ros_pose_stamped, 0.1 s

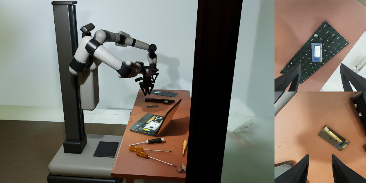R 363 158 107, 2 1 -100, 65 76 2, 36. L 389 463 124, 0 -1 -100, -41 91 -1, 61. Camera 477 -1756 823, -9 94 -34, 100 10 0
right_pose: {position: {x: 0.3632, y: 0.1579, z: 0.1069}, orientation: {x: 0.347, y: 0.938, z: 0.009, w: 0.006}}
right_gripper: {position: 0.0356}
left_pose: {position: {x: 0.3890, y: 0.4632, z: 0.1241}, orientation: {x: -0.208, y: 0.978, z: -0.004, w: 0.001}}
left_gripper: {position: 0.0607}

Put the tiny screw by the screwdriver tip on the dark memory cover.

right_pose: {position: {x: 0.3568, y: 0.1468, z: 0.1104}, orientation: {x: 0.351, y: 0.936, z: 0.002, w: 0.004}}
right_gripper: {position: 0.0401}
left_pose: {position: {x: 0.3889, y: 0.4632, z: 0.1240}, orientation: {x: -0.208, y: 0.978, z: -0.004, w: 0.001}}
left_gripper: {position: 0.0610}
